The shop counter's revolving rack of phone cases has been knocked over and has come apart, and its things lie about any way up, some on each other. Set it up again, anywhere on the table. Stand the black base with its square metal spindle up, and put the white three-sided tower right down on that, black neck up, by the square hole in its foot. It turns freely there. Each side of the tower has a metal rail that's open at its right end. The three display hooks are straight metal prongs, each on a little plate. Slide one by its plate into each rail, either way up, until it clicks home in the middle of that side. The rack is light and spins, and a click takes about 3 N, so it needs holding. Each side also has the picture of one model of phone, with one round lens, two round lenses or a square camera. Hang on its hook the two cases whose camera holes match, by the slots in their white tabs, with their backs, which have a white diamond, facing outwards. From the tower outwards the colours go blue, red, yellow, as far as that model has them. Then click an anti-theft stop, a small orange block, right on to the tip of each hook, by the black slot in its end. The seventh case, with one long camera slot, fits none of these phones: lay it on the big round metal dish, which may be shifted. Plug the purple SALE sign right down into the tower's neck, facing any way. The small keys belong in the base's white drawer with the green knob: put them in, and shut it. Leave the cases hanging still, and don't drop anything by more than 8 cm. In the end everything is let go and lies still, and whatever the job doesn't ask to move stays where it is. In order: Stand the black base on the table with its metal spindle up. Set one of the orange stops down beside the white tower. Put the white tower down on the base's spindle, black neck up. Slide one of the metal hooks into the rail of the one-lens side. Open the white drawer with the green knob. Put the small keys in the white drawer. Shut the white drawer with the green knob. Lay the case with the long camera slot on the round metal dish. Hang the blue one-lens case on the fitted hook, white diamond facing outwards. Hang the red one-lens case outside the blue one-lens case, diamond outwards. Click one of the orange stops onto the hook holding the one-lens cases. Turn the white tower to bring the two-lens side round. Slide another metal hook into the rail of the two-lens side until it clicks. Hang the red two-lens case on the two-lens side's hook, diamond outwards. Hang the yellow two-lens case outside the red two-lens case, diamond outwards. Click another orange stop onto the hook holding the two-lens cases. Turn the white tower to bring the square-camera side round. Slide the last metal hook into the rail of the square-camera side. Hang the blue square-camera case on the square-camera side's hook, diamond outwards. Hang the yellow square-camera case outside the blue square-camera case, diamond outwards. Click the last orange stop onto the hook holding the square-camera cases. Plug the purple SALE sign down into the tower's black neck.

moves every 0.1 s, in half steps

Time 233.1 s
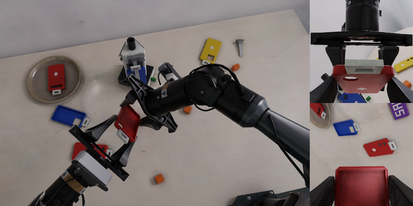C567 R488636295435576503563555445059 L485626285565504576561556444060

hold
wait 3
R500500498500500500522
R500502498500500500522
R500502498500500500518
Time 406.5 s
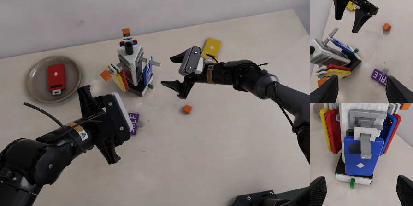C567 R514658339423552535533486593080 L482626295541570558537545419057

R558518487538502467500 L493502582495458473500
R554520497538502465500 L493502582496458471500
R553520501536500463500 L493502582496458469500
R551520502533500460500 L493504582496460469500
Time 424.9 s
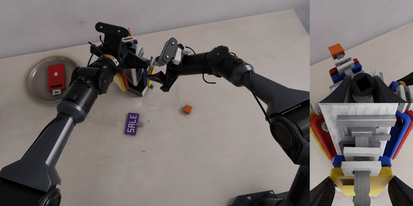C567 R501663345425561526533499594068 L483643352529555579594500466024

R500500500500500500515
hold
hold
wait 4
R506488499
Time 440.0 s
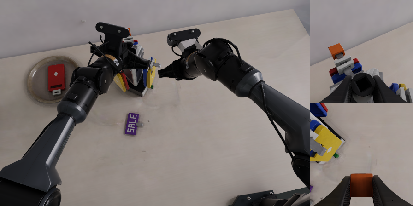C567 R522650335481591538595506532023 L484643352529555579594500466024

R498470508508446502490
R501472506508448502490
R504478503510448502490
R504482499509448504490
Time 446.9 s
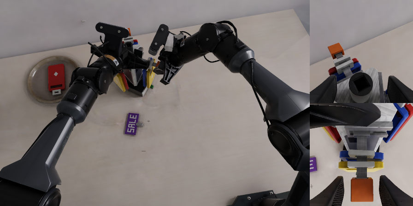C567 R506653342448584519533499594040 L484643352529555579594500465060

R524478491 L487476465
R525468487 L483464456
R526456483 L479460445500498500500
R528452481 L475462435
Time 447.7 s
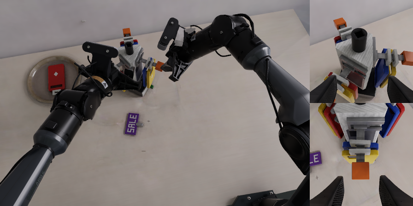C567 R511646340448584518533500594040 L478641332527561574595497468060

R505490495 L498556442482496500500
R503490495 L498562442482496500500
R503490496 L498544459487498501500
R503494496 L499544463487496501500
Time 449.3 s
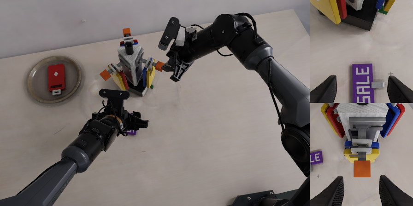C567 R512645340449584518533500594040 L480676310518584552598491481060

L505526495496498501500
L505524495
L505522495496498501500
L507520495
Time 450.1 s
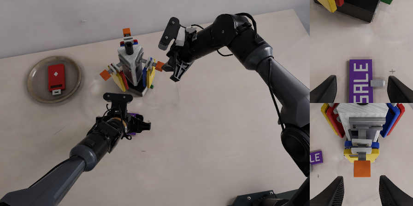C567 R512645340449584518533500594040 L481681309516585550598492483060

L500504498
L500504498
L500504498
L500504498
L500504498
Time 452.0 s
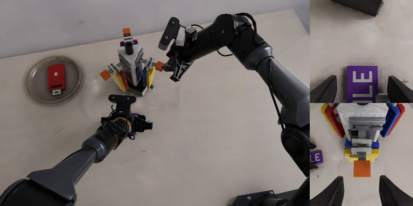C567 R512645340449584518533500594040 L482692312514586548598493484060

L503504517
L503506517
L503506517
L503502515
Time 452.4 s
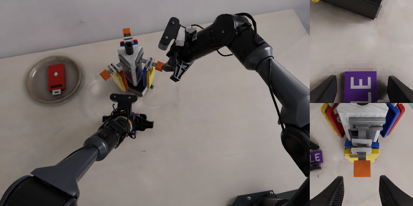C567 R512645340449584518533500594040 L483694314515586549598492483060

L500502510
L497502505
L497502505
L497502505
L497502505
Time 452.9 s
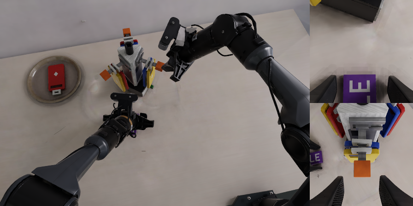C567 R512645340449584518533500594040 L483694315515585550598492483060

L495502503
L496502501
L496502501
L496502501
L496502501
L496502499
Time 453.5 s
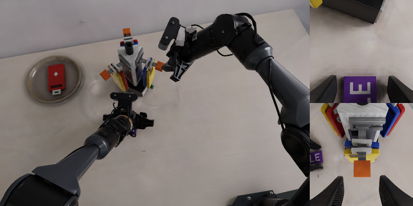C567 R512645340449584518533500594040 L483694315515585550598492483060

hold
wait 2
L498502498498498500460
L498502498498498500460
L503502496498500500460
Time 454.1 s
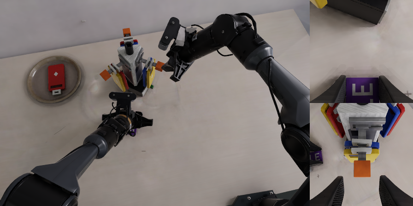C567 R512645340449584518533500594040 L482694316515585550598492485038

L505500497500500500464
L505500497500500500464
L503500496500502500464
hold
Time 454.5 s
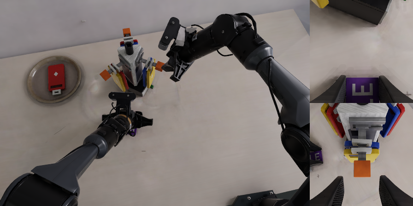C567 R512645340449584518533500594040 L482694316515585550599491485038

hold
hold
hold
R516494501500504502500 L500486498
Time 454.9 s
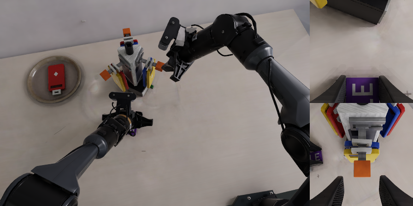C567 R512645339449584518533500594040 L482694316515585550598492484038

R532488503501508504500 L500472498
R558478504501512506500 L500454498
R574468507502516509500 L500434502
R556474507502514509500 L505438507
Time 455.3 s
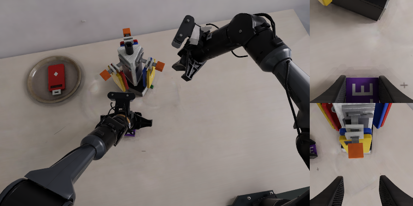C567 R521642339448583521539501592040 L481690314514587547599492485038

R556474504504514509500 L506432509508504500490
R564474499504516509500 L506426509508506500490
R572472497504518509500 L505420507510508500490
R579472494504520509500 L505420505514516503490
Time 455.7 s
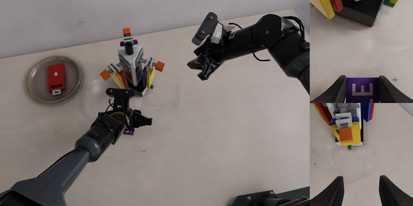C567 R530638338448581525545501589040 L481683313514587547598493483038

R580472488506520511500 L504424503517522506490
R581474486506520511500 L500430498519526506490
R579476482506522509500 L496442497519526508490
R578478477506524509500 L496450501520526510490
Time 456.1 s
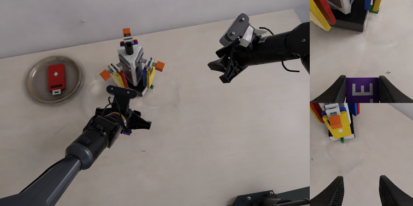C567 R546634333448578534556502583040 L482674311518584550595499468038

R577482475506524509500 L494452507523526509490
R576484471508524510500 L496452511527526510490
R574488466508526510500 L497452514529526510490
R573488464508526510500 L499452516527524510490
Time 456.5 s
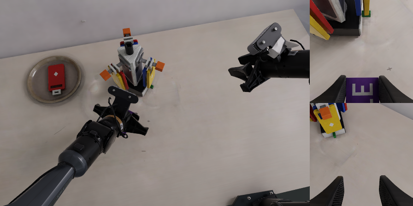C567 R558632327450575544567502574040 L481671310521581555589508454038

R570494459508528510500 L498452518529524510490
R569496455511528508500 L498452520528524512490
R567500455511530508500 L500452520529522510490
R563506452511530508500 L501450525530522512490
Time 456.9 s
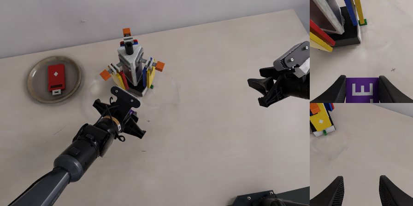C567 R570632317455570554578502562040 L481668311523577560581519444038

R560510449512532509500 L501448527532524513490
R553512454511530506500 L501450525531522510490
R549518451511532506500 L502446529534524513490
R547524449513536505500 L504440531534522513490
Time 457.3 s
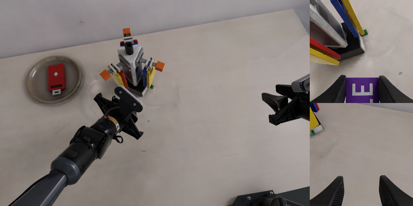C567 R578635307463566566588502548040 L482664313526571566570533437038

R540522457511530504500 L502444529531518510490
R525512479507518504500 L503436535534520513490
R513500497504508503500 L506426542539522516490
R505496503 L508416549545526520490
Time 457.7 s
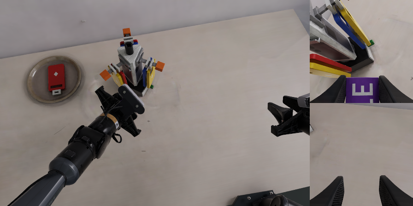C567 R582638303469563571592501539040 L483659317528564572559547434038

R504496503 L513406556549526520490
R502496502 L514400560551524521490
R502496502 L514398560550522523490
R502496502 L514400560550518525490
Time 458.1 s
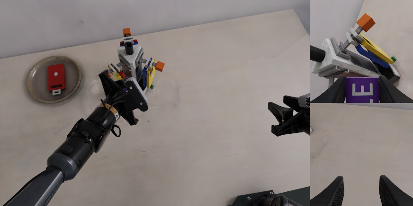C567 R582637303469563571592502539040 L486647325532550580541569440037

L512402562548516522490
L510398561548514522490
L510396559549512520490
L508394559550510523490
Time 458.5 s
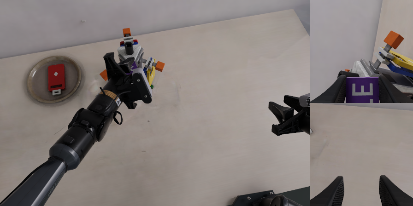C567 R582637303469563572592502538040 L488638333534538586527583452037

L509394557552508523490
L507396557552506523490
L505396554552504523490
L503404554550502523490
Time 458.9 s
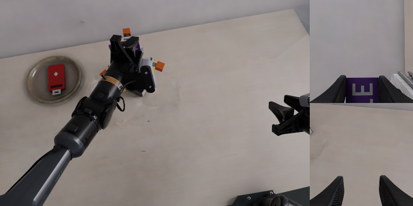C567 R582637303469563572592502538040 L491625343536520591509596475037

L502412551550502523490
L499446545543500517490
L499474536536498512490
L497484524527498508490
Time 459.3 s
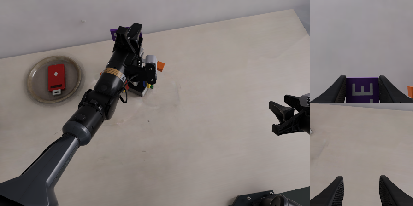C567 R582637303469562572592501538040 L492622349536507593498600493037

L495488513520498504490
L494484507515500499490
L495484503513500497490
L495488503509500496490
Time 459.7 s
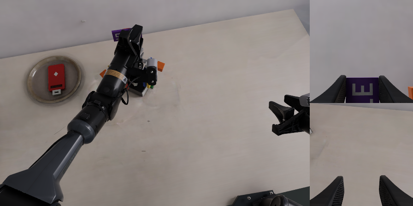C567 R582637303469562572592501538040 L492625350536504593497600497037

L495490503509500498490
L496490501507500497490
L496490501509500496490
L496486501509500496490
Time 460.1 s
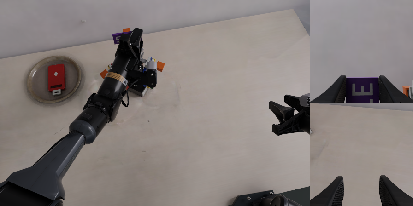C567 R582637303469562572592501538040 L492627350536504593497600497037

L496480501509500496490
L496478501507500497490
L495478503507500497490
L497478504507500497490
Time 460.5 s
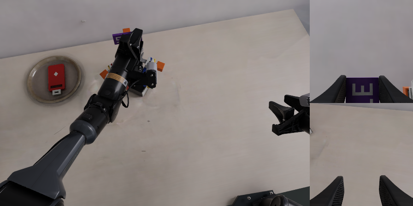C567 R582637303469562572592501538040 L492627350536503593497600498037

L495480503507500497490
L498482502
L498484502
L500488500
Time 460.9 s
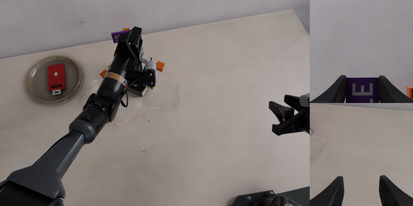C567 R582637303469562572592501538040 L492626351536501593498600500037

L500492500
L500496500
L500496500
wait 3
L498502500
L498506502500504500490
L498512502
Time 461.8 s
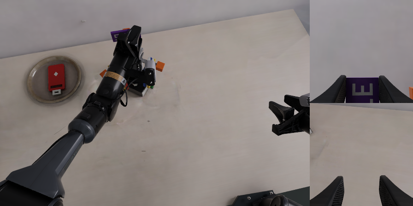C567 R582637303469562572592501538040 L491625351536500593499600501037

L498518502
L500526500
L500532500
L500530500
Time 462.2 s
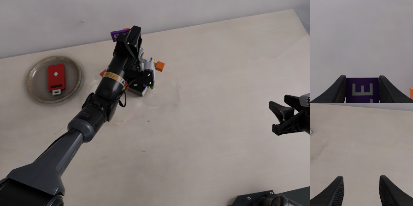C567 R582637303469562572592501538040 L491626351537498593499600502037

L500526500
L500520500
L500518500
L500518500
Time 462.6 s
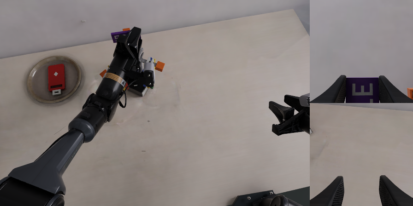C567 R582637303469562572592501538040 L491627351537499593499600502037

L500516500
L500510500
L500504498
hold
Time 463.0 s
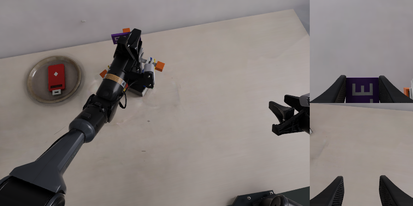C567 R582637303469562572592502538040 L491629351537500593498600501037

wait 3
L502508500
L500512500
L500514500
L502520500500502502490
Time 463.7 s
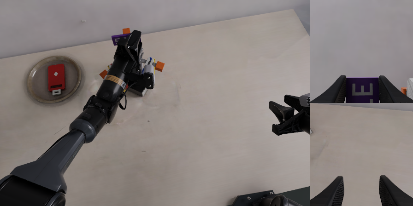C567 R582637303469562572592502538040 L491630351538500593498600501037

L502520500
L502514500
L500508500
L500504500
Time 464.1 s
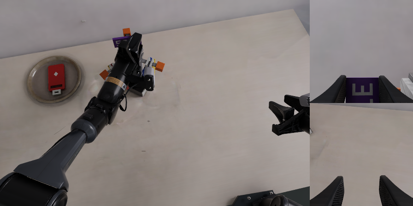C567 R582637303469562572592502538040 L491632351538500592498600501037

hold
hold
L500502502500502500518
L500502500500502500518
L500500500498500500514
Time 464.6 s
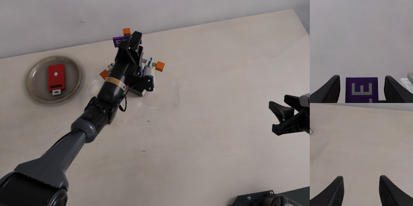C567 R582637303469562572592502538040 L491633351539500592497600501053

hold
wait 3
L497498487
L495496474
L488496459
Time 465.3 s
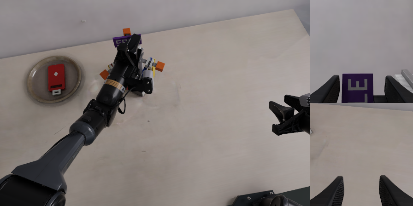C567 R582637303469562572592502538040 L490634348538503592497600498053

L484490450
L467486444504496499500
L452482445505492497500
L430478461501486496500
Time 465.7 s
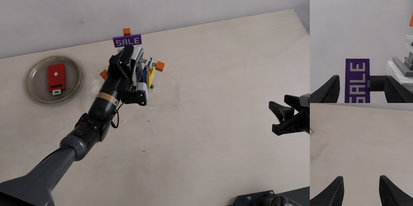C567 R582637303469562572592502538040 L485634339536503593499600497053

L415476478497482495500
L411476488493480494500
L410482491489478492500
L410488491488476489500
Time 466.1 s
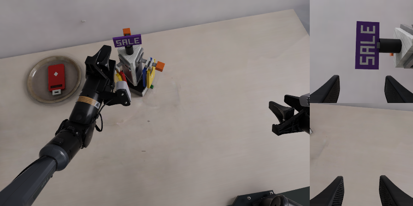C567 R582637303469562572592502538040 L470630337525505597502600494053

L408490491488476489500
L434492494491482492500
L435494490489482492500
L429494487488480489500
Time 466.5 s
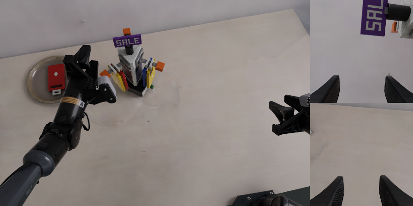C567 R582637303469562572592502538040 L458629336514510598508599489053

L415494484486478487500
L435494489490484490500
L434496484490484490500
L429498479488482487500
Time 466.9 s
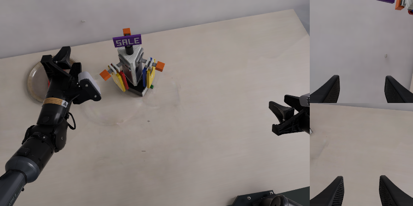C567 R582637303469562572592502538040 L446628334504516599515597484053

L417500475485478485500
L439498481488482487500
L439500477489482485500
L435502470487482485500
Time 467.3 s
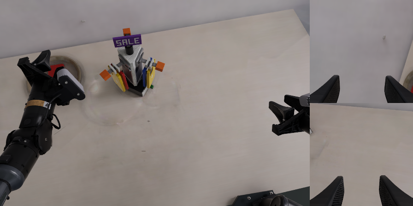C567 R582637303469562572592502538040 L435627330495522597525595480053

L426502464487480483500
L423504457486478479500
L424506454484476476500
L434508456486478477500
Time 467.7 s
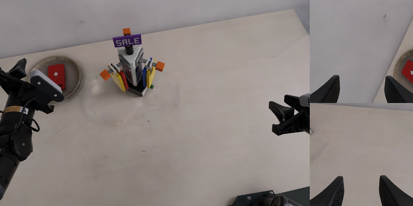C567 R582637303469562572592502538040 L422627324485531594539589477053

L439510451487480475500
L438510442485480474500
L449510449486482477500
L455512444487482475500
